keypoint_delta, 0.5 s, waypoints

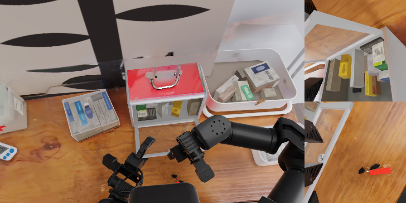R 94 1064 331, -6 96 28, -84 10 -53, 41. L -15 1107 367, 47 52 71, 28 -86 44, 101. Camera 1231, -1 89 46, 100 1 0

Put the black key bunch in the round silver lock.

R454540455524491502594508463 L483424565499470498516477525
